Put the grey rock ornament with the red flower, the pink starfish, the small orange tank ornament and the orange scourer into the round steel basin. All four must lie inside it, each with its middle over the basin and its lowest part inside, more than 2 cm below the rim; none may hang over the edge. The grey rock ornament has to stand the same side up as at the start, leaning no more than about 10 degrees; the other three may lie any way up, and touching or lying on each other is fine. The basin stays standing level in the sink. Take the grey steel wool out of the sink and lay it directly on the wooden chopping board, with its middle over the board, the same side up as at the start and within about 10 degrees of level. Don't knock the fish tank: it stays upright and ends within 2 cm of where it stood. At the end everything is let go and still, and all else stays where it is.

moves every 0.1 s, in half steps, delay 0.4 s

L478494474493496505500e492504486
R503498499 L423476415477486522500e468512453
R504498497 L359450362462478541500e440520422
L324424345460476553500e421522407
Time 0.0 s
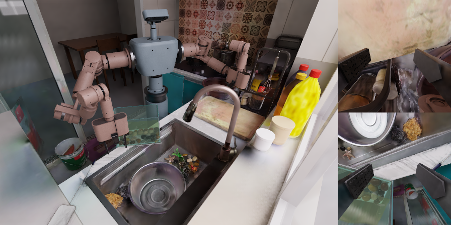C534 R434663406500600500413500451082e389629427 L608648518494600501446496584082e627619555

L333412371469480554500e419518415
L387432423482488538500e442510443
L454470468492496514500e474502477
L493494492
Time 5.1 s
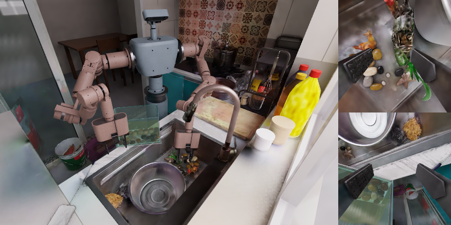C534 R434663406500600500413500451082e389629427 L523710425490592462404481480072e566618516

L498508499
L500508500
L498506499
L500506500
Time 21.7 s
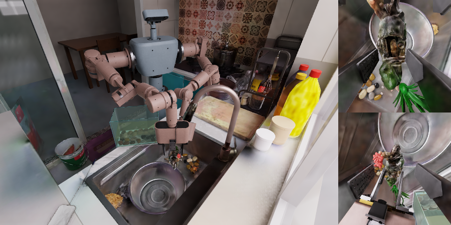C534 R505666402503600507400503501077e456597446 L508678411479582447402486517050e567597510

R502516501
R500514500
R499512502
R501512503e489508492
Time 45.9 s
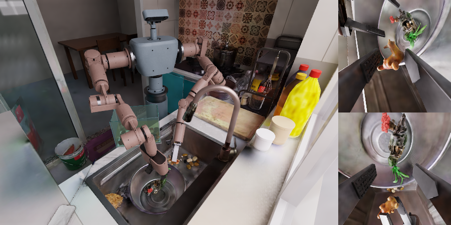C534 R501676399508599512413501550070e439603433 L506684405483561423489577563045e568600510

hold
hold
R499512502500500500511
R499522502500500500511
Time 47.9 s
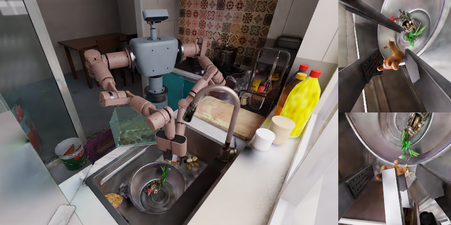C534 R506683404507599510409502542080e445606438 L506684405483561423489577563045e568600510

R500504500
R502504501
R502504501
R499506502
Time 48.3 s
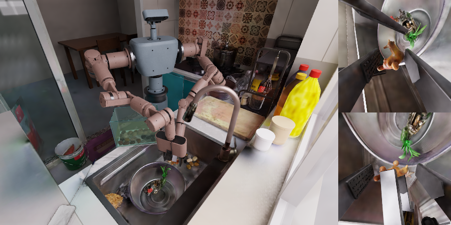C534 R506684404507599510409502542080e445606438 L506684405483561423489577563045e568600510

R500506500
R502504501
R502504501
R502504501
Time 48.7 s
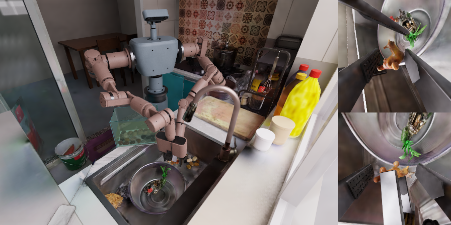C534 R506685404507599510409502542080e445606439 L506684405483561423489577563045e568600510

R500504500
R499506502
R500504500
hold
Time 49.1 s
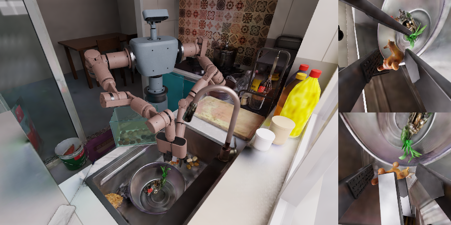C534 R506686404507599510409502542080e445607439 L506684405483561423489577563045e568600510

hold
hold
hold
R500500500500500500495
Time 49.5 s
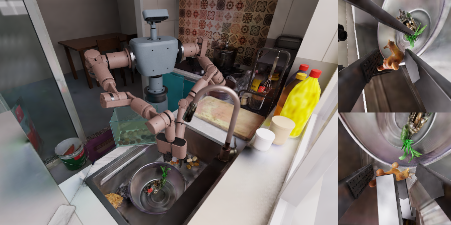C534 R506687404507599510409502542080e445607439 L506684405483561423489577563045e568600510

R502500501500500500495
R502500501500500500491
R500500500500500500491
R500500500500500500491
R500500500500500500491
R500500500500500500491
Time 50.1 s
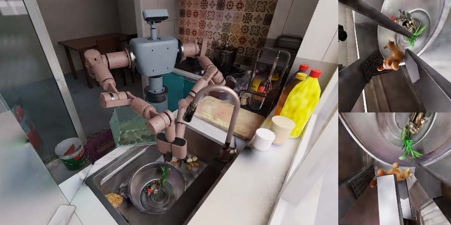C534 R506687404507599510409502542071e445607439 L506684405483561423489577563045e568600510

R499500502500500500491
R499500502500500500491
R497500501500500500491
R499500502500500500495
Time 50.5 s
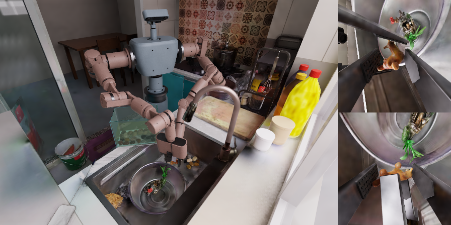C534 R506687404507599510409503542060e445607439 L505684405482561423489577563045e568600510

R500500500500500500495
R500500500500500500495
R500500500500500500505
hold
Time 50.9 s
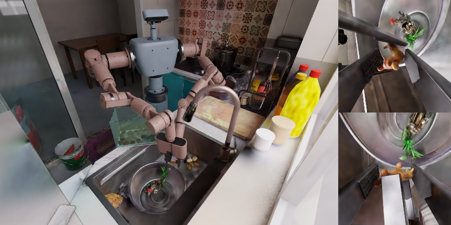C534 R506687404507599509409503542059e445607439 L505684405482561423489577563045e568600510

hold
L501500498500500500517
L501500498500500500517
L500498500500500500506
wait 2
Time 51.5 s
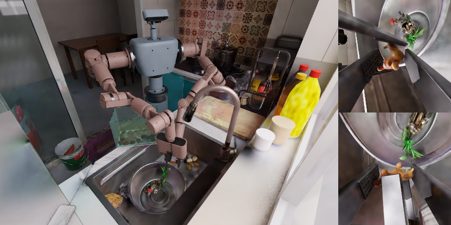C534 R506687404507599510409503542059e445607439 L506684405483561423489577563058e568600510

hold
L501494510
L503486520
L505482521
L506480519
L505484516e525500504
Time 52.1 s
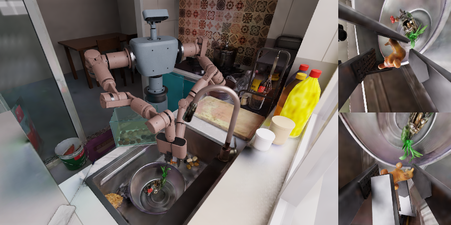C534 R506687404507599510409503542059e445607439 L506683406483562423489576564061e569599510

L506484519e525504504
L505484521
L505482521
L505482521
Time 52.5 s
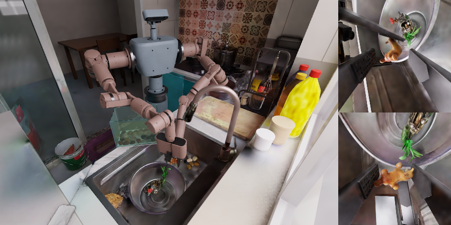C534 R506687404507599510409503542059e445607439 L507679410483561423489577563061e573597510

L505484516
L503492506
Le505508503
Le505508503
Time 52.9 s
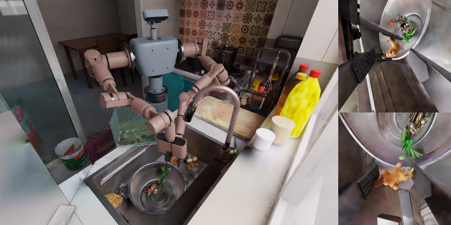C534 R506687404507599510409503542059e445607439 L508676415483562423489576564061e577596511

hold
hold
hold
R502500496498498499500e498498499
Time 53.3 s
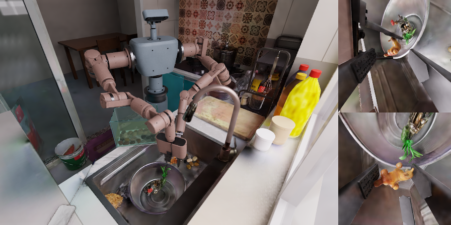C534 R506687404507599510409503542059e445608439 L508675416483561423489576563061e579595511

R504502484495492497500e496498495
R508504468490484493500e489500492
R512506457485478490500e480504487
R513508448479472489500e473506483
R512510440476466489500e468506480
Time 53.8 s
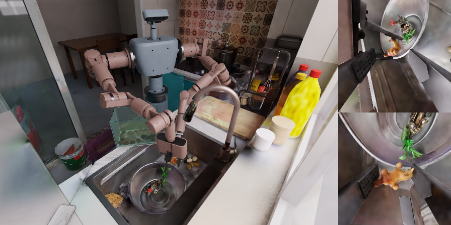C534 R507687403508599508408504539059e443608438 L508675416483561423489576563061e579596511

R509512437473460490500e464502478
R508512439473458490500e457504474
R500516441473456492500e451504473
R495520447474454493500e447502471
